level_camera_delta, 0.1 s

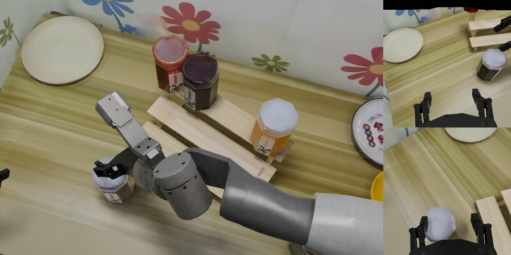R -144 737 272, -52 72 46, 73 10 67, 72. L -364 694 241, 52 57 64, 78 0 -63, 72. Camera 906, 0 91 40, 100 0 0

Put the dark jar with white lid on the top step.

R492511492500502501501
